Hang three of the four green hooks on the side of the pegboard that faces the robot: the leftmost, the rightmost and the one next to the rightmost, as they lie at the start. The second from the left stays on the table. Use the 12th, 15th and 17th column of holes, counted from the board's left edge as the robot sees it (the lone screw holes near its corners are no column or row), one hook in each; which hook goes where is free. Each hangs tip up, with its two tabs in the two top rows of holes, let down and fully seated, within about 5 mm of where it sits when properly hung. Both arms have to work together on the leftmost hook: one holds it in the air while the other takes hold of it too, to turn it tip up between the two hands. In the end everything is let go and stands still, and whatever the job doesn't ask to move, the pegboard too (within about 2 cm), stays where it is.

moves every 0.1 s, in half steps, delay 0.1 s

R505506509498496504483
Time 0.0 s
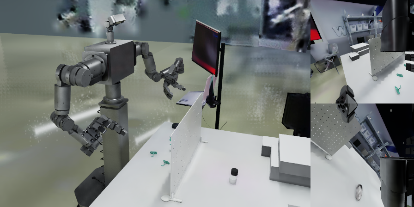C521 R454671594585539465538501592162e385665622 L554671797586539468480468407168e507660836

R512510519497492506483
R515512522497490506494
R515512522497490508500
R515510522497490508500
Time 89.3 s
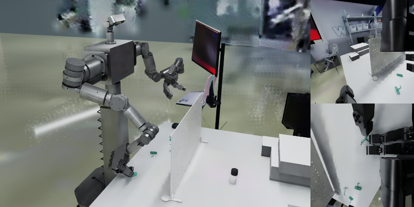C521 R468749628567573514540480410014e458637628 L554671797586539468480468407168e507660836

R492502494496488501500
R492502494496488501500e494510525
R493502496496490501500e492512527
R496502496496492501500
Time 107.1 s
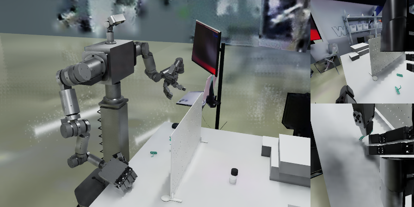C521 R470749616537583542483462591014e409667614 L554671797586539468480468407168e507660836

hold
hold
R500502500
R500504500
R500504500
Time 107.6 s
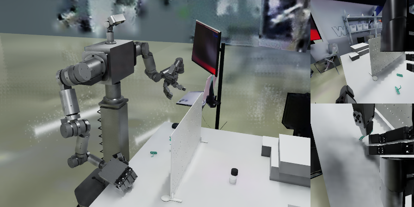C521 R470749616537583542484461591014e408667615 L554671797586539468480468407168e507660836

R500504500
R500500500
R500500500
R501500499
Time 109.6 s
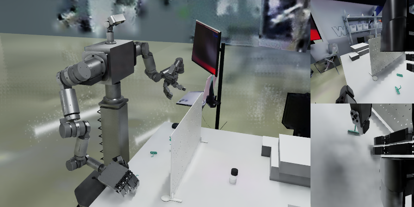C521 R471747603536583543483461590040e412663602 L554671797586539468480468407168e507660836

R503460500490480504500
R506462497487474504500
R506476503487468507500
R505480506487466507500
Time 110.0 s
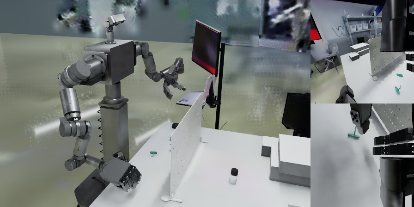C521 R472740604527587542469467589040e415658593 L554671797586539468480468407168e507660836

R507480504486468505500e513468458
R507484507486468505500e514470462
R507486510486468505500
R507486513486466505500
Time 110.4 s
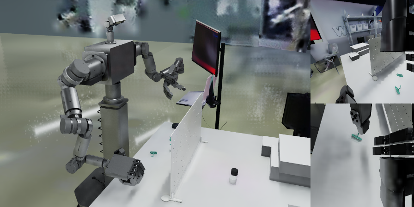C521 R473737607511593536446475581040e420651584 L554671797586539468480468407168e507660836

R509486513486466505500
R509488516486466505500
R509490516486468505500
R509492516484468507500
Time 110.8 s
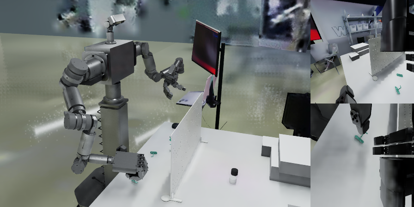C521 R474734611498596527428480567040e427644580 L554671797586539468480468407168e507660836

R509494519486466505500
R509494519486466505500e522464485
R508496517486468505500e518464484
R510494507493482501500
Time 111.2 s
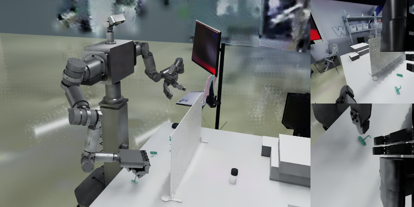C521 R475734615488598514415482549040e433637577 L554671797586539468480468407168e507660836

R507496507493482501500
R505500511490478504500
R508498512490480504500
R505498511491480505500e507478493
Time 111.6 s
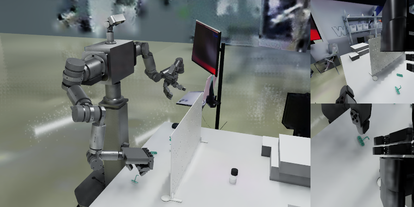C521 R476734617484599506409483538040e437633577 L554671797586539468480468407168e507660836

R505500511491478503500e502478490
R507498507493480501500
R506500503494488503500
R506500503494488503500
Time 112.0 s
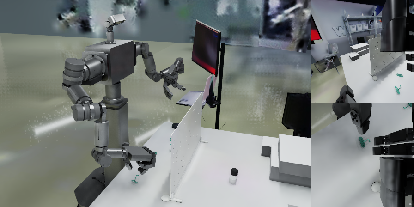C521 R476735619481598499405482526040e437629576 L554671797586539468480468407168e507660836

R504500507493484501500
R505500506493484501500
R503500506494486503500
R504498502497494500500
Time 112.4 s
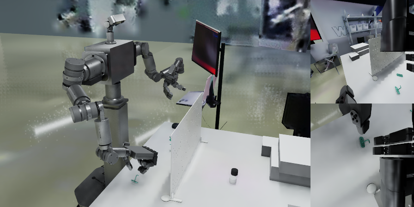C521 R476735620479597490403481515040e436627573 L554671797586539468480468407168e507660836

R503500503496492501500
R501502504494486503500e494496497
R504500504496486501500
R504502502496488501500
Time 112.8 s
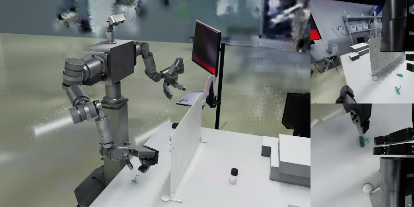C521 R477735621479597486402480509040e435626573 L554671797586539468480468407168e507660836

R503502503494488503500
R503502503496492501500
R503502503497494500500
R501502501496492501500e492502497
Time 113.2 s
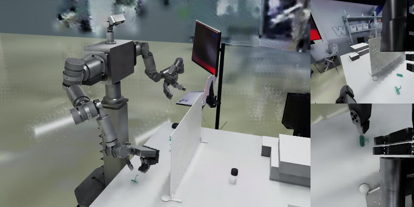C521 R477736621479596481402479502040e435625573 L554671797586539468480468407168e507660836

R501504501496492501500e489504497
R501504501497492500500
R500504503496490501500
R503504503496490501500
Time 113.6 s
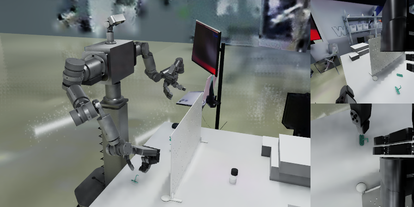C521 R478736622479595477403478496040e435626573 L554671797586539468480468407168e507660836

R503502503497492503500e494504500
Re487506495
hold
hold
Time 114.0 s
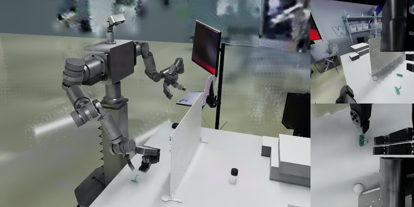C521 R478736622479595475403477493040e435626574 L554671797586539468480468407168e507660836

hold
hold
hold
hold
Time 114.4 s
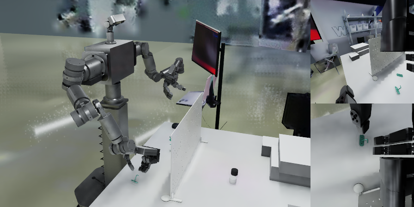C521 R478736622479595475403477492040e436626574 L554671797586539468480468407168e507660836

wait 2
R500512500499494499500
R501522501497490500500
R501524504499490501500
R501520504499492501500e500522514
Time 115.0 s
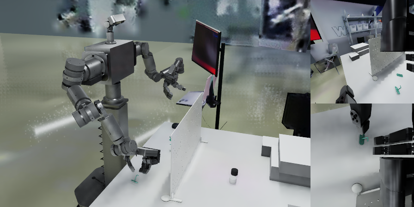C521 R479739622481594473403477488040e437628576 L554671797586539468480468407168e507660836

R500520503497492500500e494522511
R501516501499492499500
R500516500499492501500
R500514500499494501500
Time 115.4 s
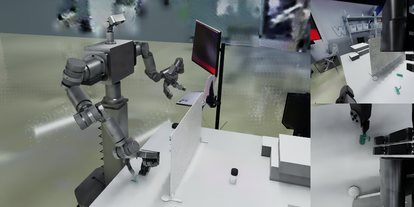C521 R479743622482594471404476483040e438632579 L554671797586539468480468407168e507660836

R500512500499494499500
R499512501497494500500
R499510501
R500508500e491514505
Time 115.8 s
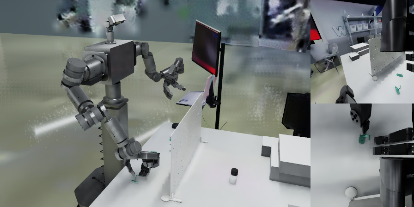C521 R479746622483593468405476480040e439634582 L554671797586539468480468407168e507660836

R499508499e490514504
R499508499500498500500
R497508497
R499506499
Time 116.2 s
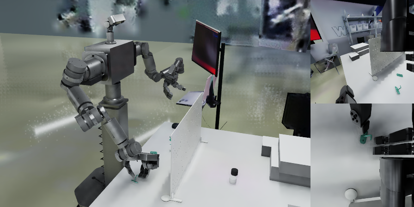C521 R478747622483593468405476479040e438636583 L554671797586539468480468407168e507660836

R499504499
R499504499
R499506499
R500506500
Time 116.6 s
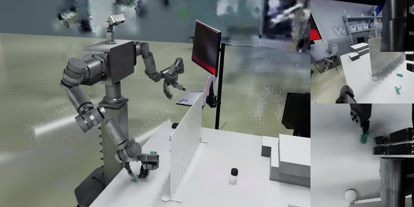C521 R478749621483593468405476479040e438637584 L554671797586539468480468407168e507660836

R500504500
R499504499
R499504499500498500500
R499504499
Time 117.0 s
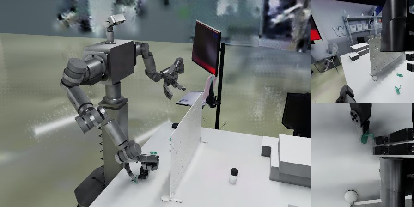C521 R478749621483593468405476478040e438638585 L554671797586539468480468407168e507660836

R500504500
R499506499
R499504499
hold
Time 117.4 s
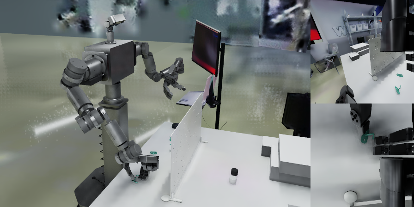C521 R478750621484593468406476478040e438639585 L554671797586539468480468407168e507660836

hold
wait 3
R498498504
R497496506
R498496504500500500490
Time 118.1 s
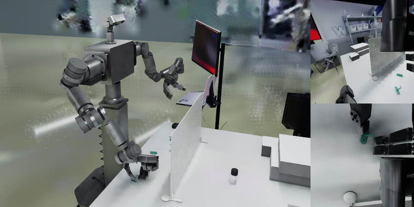C521 R477750622483593468406475478040e438639585 L554671797586539468480468407168e507660836

R500500500500500500490
hold
hold
hold
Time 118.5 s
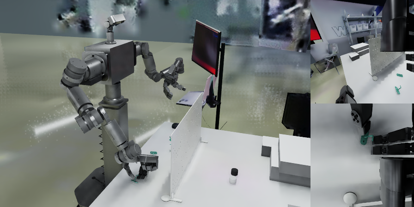C521 R477750622483593468406475478031e438639585 L554671797586539468480468407168e507660836

hold
R500500500500500500490
R500500500500500500490
hold
hold
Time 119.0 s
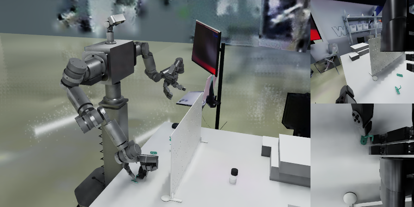C521 R477750622483593468406475478022e438639585 L554671797586539468480468407168e507660836

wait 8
R501500499
R503498497
R503500497
hold
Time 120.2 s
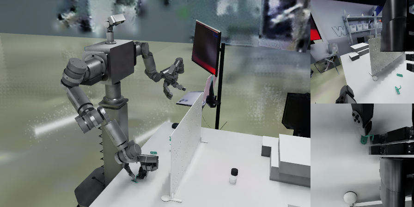C521 R477750622483593468406476478022e438639585 L554671797586539468480468407168e507660836

hold
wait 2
R499500501
hold
hold
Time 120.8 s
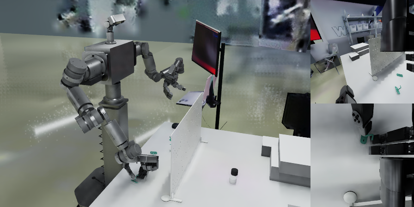C521 R477750622483593468406476478022e438639585 L554671797586539468480468407168e507660836

hold
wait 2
R500500500500500500490
R500500500500500500490
hold
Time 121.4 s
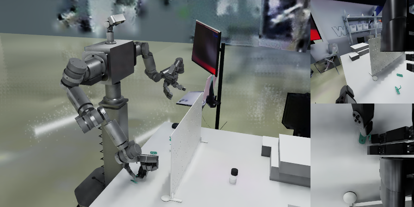C521 R477750622483593468406476478012e438639585 L554671797586539468480468407168e507660836

hold
hold
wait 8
R500490500
R500480500
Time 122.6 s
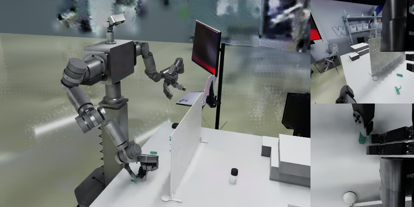C521 R477749622483593468406475478013e438638584 L554671797586539468480468407168e507660836

R501476499
R500476500
R501486499
R501494499
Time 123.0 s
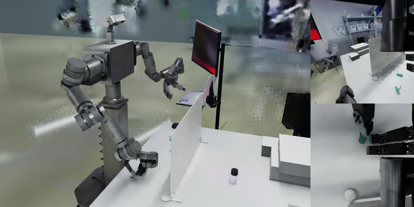C521 R477745623483593469406475477013e438634581 L554671797586539468480468407168e507660836

hold
hold
hold
hold
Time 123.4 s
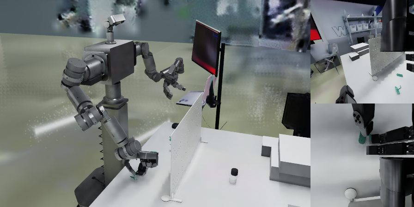C521 R477745622483593469406475478013e437633580 L554671797586539468480468407168e507660836

R504474502496494484500
R506446503491488470500
R510434507493486469500
R515432510493486469500
R521432513491488467500
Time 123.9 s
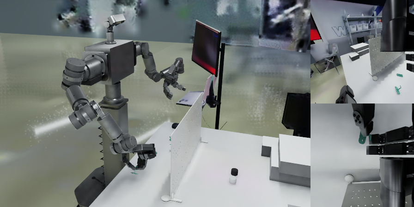C521 R478735623505592462405492469013e432626572 L554671797586539468480468407168e507660836

R525432518493488466500
R530432521493486466500
R532434522491486467500
R536434524491488467500e475492488
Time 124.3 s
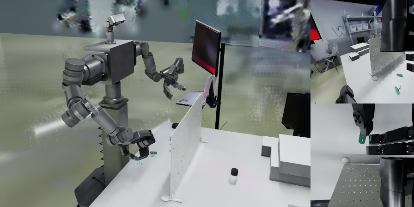C521 R484721627532585458410514459013e426621567 L554671797586539468480468407168e507660836

R540434525491488467500e478496491
R543436528493486466500
R544438530493486466500
R546442528491486467500
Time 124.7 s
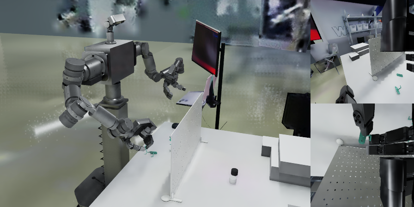C521 R493707632557570457420533449013e422620565 L554671797586539468480468407168e507660836

R547442530491486467500
R549444531491486467500
R550446530491486467500
R550448530491486467500
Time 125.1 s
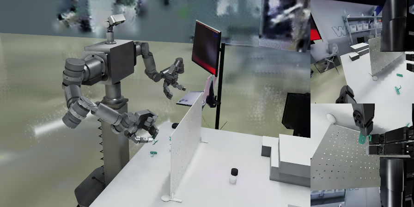C521 R503695638577550460437547439013e425620566 L554671797586539468480468407168e507660836

R550452527491486467500
R549456526491486467500
R550458524491486467500e538498520
R549462523491486467500e540498523
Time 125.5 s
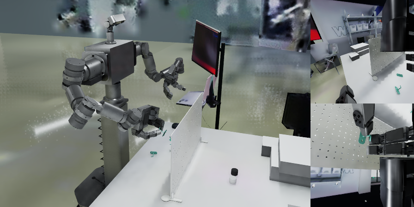C521 R516683645592522467460557428013e431621570 L554671797586539468480468407168e507660836

R548468519491486467500
R543472517491486467500
R542476516491486467500
R529486508495492480500
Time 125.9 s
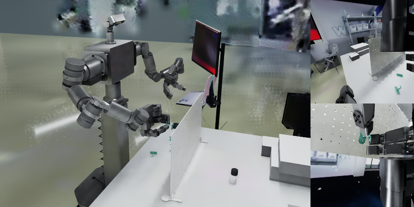C521 R526676648597496477483559421013e437622574 L554671797586539468480468407168e507660836

R516494502499498493500e525488515
R510496502e524482511
R510498499497498497500
R510496499
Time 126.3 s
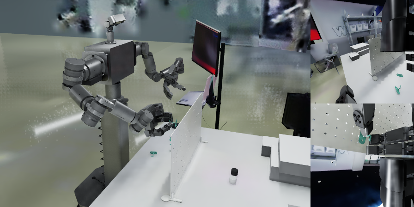C521 R529675648597492478487559420013e441621577 L554671797586539468480468407168e507660836

R508498500500500497500
R507498502
R507498502499498499500
R506498500
